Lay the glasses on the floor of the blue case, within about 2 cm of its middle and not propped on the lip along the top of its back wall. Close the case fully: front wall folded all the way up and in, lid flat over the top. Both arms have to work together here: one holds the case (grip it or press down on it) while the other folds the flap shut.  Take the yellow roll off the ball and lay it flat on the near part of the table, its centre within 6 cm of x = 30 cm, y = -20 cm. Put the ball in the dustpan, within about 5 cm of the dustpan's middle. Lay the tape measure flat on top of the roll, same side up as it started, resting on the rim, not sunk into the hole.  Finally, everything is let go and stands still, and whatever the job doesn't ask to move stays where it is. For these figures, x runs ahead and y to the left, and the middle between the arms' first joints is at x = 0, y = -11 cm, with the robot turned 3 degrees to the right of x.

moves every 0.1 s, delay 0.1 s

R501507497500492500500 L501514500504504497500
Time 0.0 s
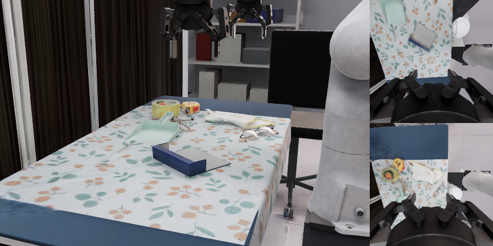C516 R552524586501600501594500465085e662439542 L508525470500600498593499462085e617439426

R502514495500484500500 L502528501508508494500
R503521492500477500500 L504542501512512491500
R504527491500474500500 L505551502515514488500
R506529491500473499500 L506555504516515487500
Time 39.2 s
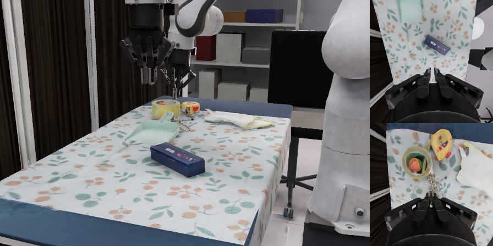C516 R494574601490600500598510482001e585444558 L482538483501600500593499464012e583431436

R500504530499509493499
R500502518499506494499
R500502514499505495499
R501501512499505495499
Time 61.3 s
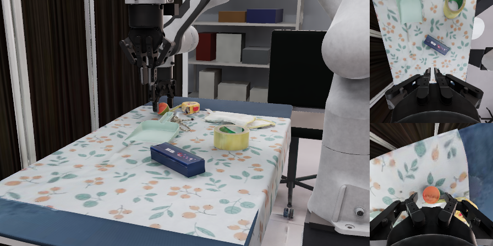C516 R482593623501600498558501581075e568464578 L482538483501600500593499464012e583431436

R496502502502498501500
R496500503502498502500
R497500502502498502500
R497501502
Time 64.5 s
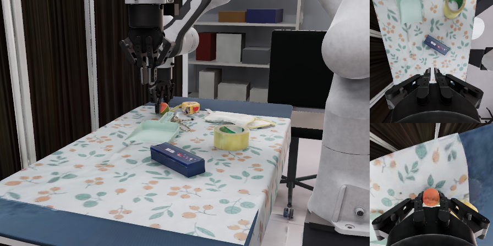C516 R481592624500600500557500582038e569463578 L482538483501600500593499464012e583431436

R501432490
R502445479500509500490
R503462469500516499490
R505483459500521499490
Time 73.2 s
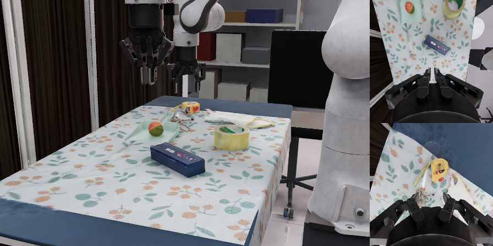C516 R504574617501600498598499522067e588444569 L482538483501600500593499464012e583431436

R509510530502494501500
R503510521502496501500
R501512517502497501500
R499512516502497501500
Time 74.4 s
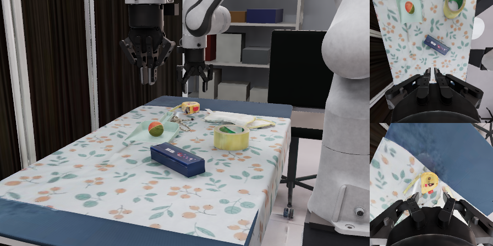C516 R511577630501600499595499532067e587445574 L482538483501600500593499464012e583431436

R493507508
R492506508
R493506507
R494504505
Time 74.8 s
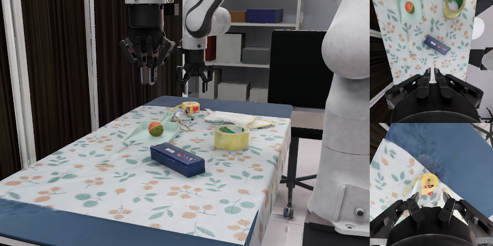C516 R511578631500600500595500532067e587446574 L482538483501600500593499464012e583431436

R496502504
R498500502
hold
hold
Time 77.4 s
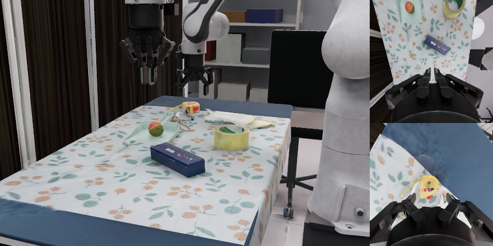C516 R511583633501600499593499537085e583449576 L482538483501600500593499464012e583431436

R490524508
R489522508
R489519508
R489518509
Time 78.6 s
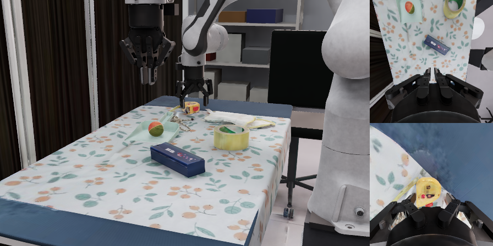C516 R511593633502600499593499537085e578454578 L482538483501600500593499464012e583431436

R491508507
R491508507
R492508506
R495506505
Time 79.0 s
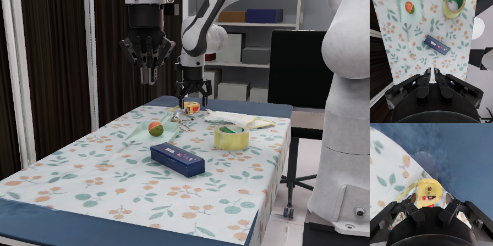C516 R509594634500600500593500537085e577454579 L482538483501600500593499464012e583431436

R497504503
R498501501
hold
R500498499
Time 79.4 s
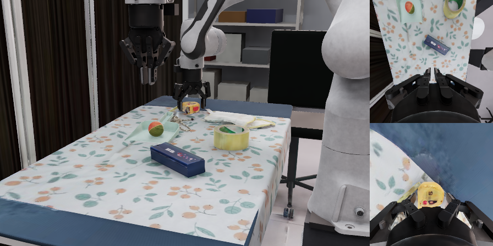C516 R508596635500600500593500537085e576456580 L482538483501600500593499464012e583431436

R501498499
R502498499
R502498499
R502498499
R502498499
R502498499
R502498499
R502498499
R502498499
R502498499
R502498499
R502499498
R502499498
R503500498
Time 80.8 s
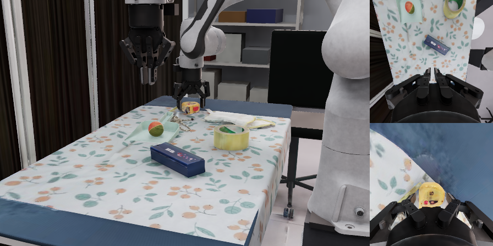C516 R508595635499600500593501537085e576456580 L482538483501600500593499464012e583431436

R502500498
R502500499
hold
hold
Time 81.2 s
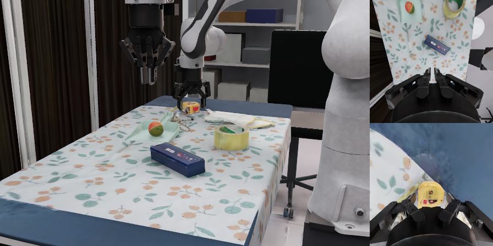C516 R508595635500600500593500537085e576456580 L482538483501600500593499464012e583431436

hold
hold
R500500500500500500460
R500500500500500500460
R500500500500500500460
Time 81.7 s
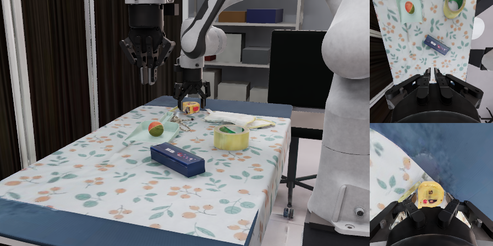C516 R509595635500600500593500537077e577456580 L482538483501600500593499464012e583431436

R500500500500500500460
R500500500500500499460
R500501500500500499460
R500479500500500499460
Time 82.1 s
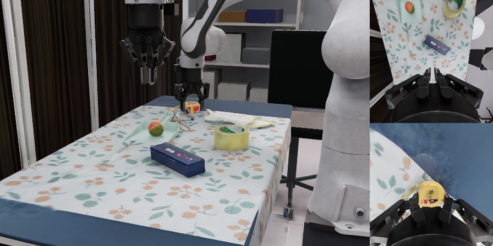C516 R509595635500600500593500537061e577455580 L482538483501600500593499464012e583431436

R499457500500500500460
R501440494
R503430489
R510444475
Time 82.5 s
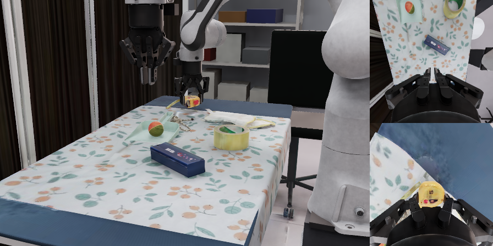C516 R508586635500600499593501538061e580452577 L482538483501600500593499464012e583431436

R517462464
R522482455
R524495452
R524499453
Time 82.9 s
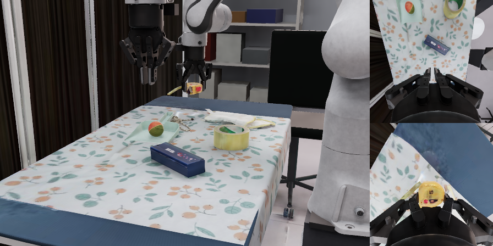C516 R511575625499600498592501538061e590443572 L482538483501600500593499464012e583431436

R521499456503501500490
R519497458503501501490
R518495458503501501490
R517495458503501502490
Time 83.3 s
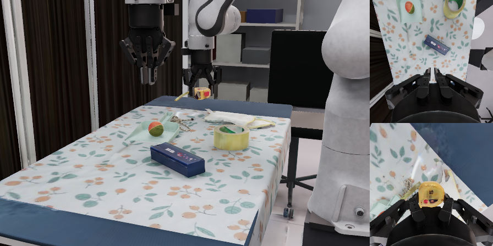C516 R518576611502600497592499538061e596439567 L482538483501600500593499464012e583431436

R516494457503501502490
R516495457503500503490
R516495456503500503490
R515495456503501503490
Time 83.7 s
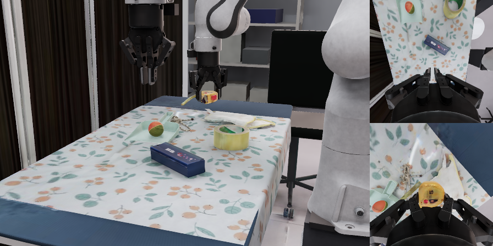C516 R523576597502600497592499538061e602436564 L482538483501600500593499464012e583431436

R515495456503501503490
R514495457503501503490
R514495457503501503490
R514495457502501503490
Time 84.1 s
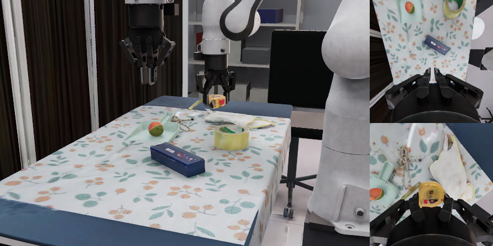C516 R529577584503600498592498538061e608434561 L482538483501600500593499464012e583431436

R514495457502501503490
R513495457502501503490
R513495457503501503490
R512495457503501503490
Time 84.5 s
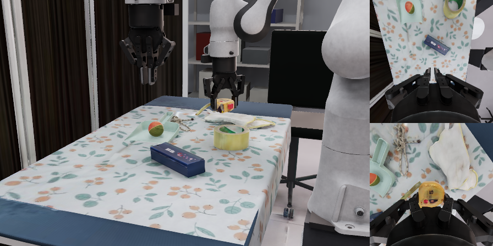C516 R534577570503600498592498538061e614433559 L482538483501600500593499464012e583431436

R512495457503500504490
R512495457502500504490
R512495457502501504490
R511495459502501504490
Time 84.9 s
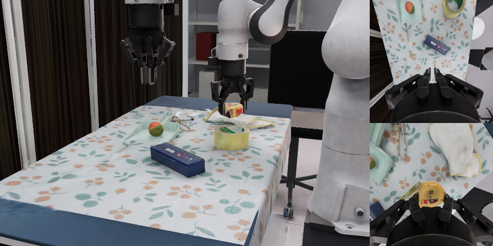C516 R540577557503600499592498539061e618432556 L482538483501600500593499464012e583431436

R509495463501501504490
R506495469501501504490
R502495480501502504490
R500496483500502503490
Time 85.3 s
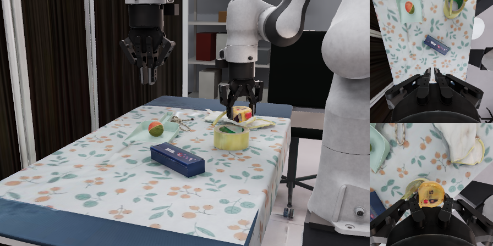C516 R544577546503600500592497539061e622431555 L482538483501600500593499464012e583431436

R498496485500502503490
R498496484500502503490
R498496484500502503490
R498496485500502503490
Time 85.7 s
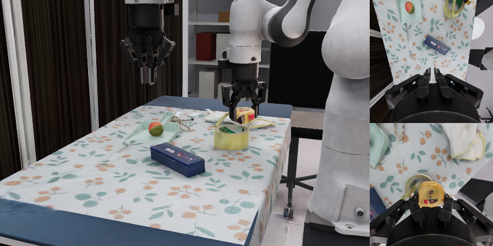C516 R546577543503600500592497539061e623431554 L482538483501600500593499464012e583431436

R498496486500502503490
R498496487500502503490
R498496487500502503490
R497496489500502503490
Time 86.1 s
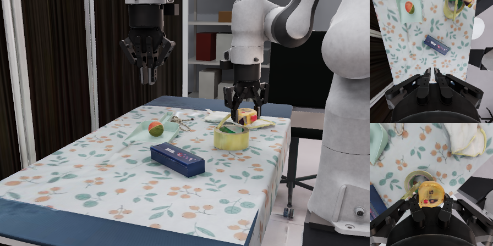C516 R547577540503600500592497539061e624431554 L482538483501600500593499464012e583431436

R496496491500502503490
R495496494500502504490
R494496495500502504490
R494496496500502503490
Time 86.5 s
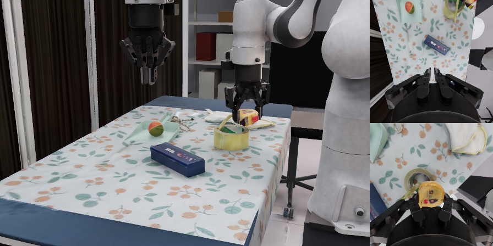C516 R547577538503600500592497539061e624431554 L482538483501600500593499464012e583431436

R494496496500502503490
R495496496
R496497498
R498499499
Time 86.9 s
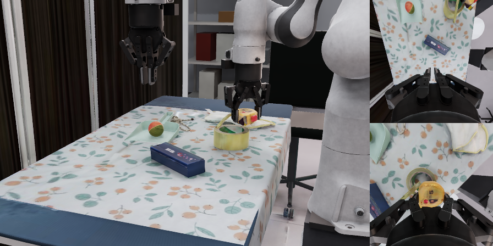C516 R546577537501600500593499538061e625431553 L482538483501600500593499464012e583431436

hold
hold
R500501502
R500501502
R500501502
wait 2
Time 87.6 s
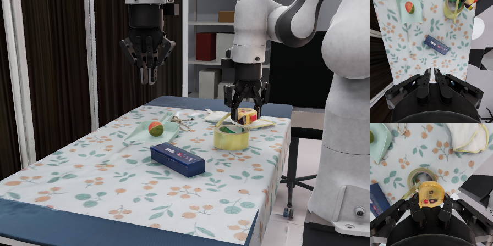C516 R546576537500600500593500537061e625431553 L482538483501600500593499464012e583431436

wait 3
R497504507
R495508513
R494510517
R494511517
R495513513
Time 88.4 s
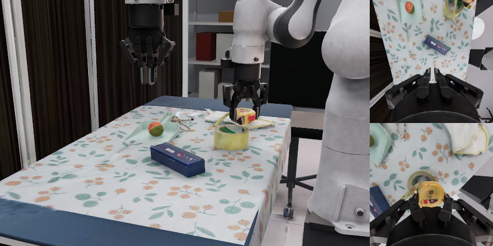C516 R545577540499600500593501536061e624431553 L482538483501600500593499464012e583431436

R496514508
R497514505
R497512503
R497511503
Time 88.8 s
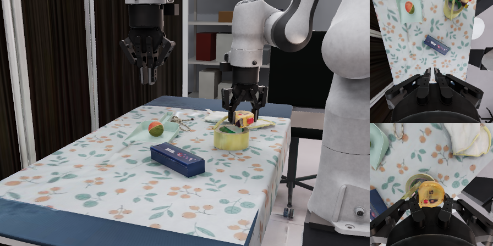C516 R545580541499600500593501535061e620432553 L482538483501600500593499464012e583431436

R497510503
R496509503
R496509503
R496508503
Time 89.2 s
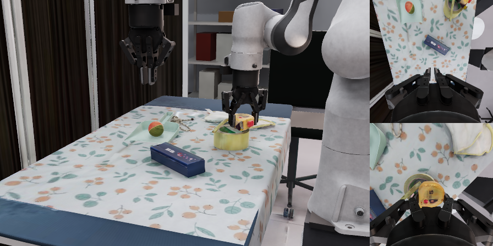C516 R545582541499600500593501535061e617432553 L482538483501600500593499464012e583431436

R496506503
R496505503
R496503503
R496503503
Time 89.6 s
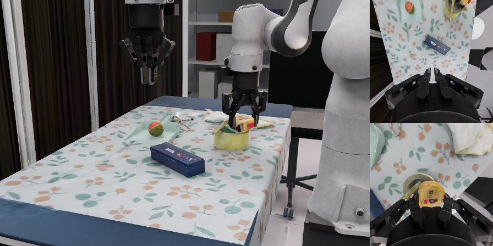C516 R545583541500600500593501536061e616432553 L482538483501600500593499464012e583431436

R496503503
R496503503
R496503502
R497503501
R498503500
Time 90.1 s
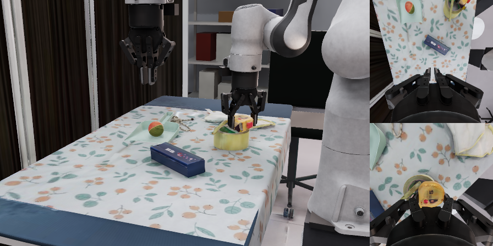C516 R544583542499600500593501537061e616432553 L482538483501600500593499464012e583431436

R499503500
R500503500
R500503499
R500503499
R500503499500499499524
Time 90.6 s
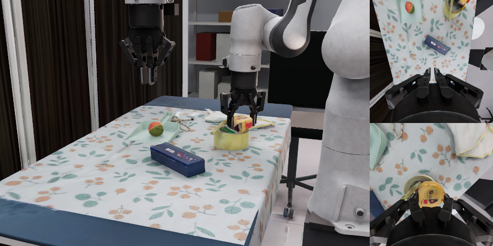C516 R544583542499600500593501537061e615432553 L482538483501600500593499464012e583431436

R501502499500499499524
R501503499500500499524
R500502499500500499518
R500481498500500500509
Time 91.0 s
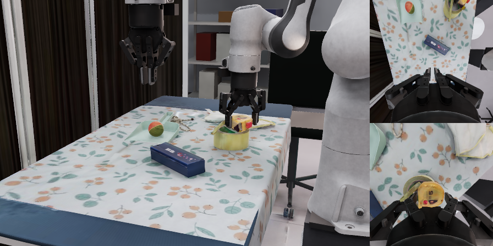C516 R544584543500600500593500537080e615432553 L482538483501600500593499464012e583431436

R500459498
R502440498
R503425499
R506439499
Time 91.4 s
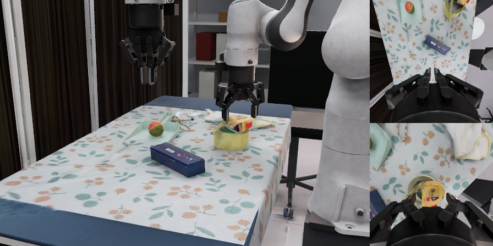C516 R542577542501600501593499538085e621432554 L482538483501600500593499464012e583431436

R509458499
R512479499
R514492499
R514498499
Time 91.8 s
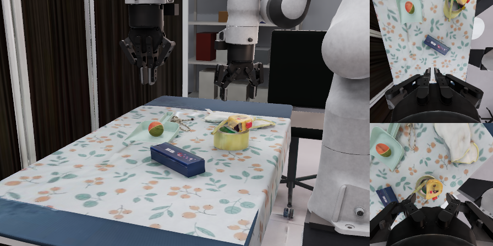C516 R541564542498600501593501538085e635431556 L482538483501600500593499464012e583431436

R514499499
R511497499
R507496499
R504496499
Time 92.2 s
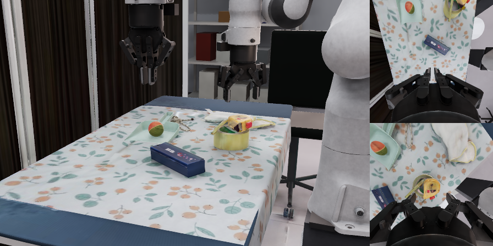C516 R543565542500600501593499538085e636431556 L482538483501600500593499464012e583431436

R502497499
hold
hold
hold
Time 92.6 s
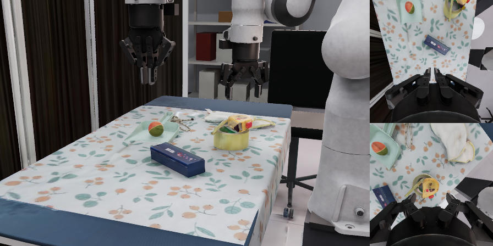C516 R544563542499600501593500538085e639432556 L482538483501600500593499464012e583431436

R499501499
R498501500
R498501500
R498501500
R498501500
R498501500
R498501500
R498501500
R498501500
R498501500
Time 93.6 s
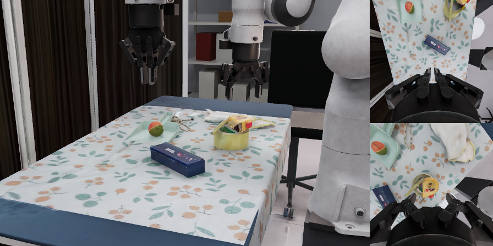C516 R545564542500600500593500538085e639432556 L482538483501600500593499464012e583431436

R498500500
R497500500
R498499500
hold
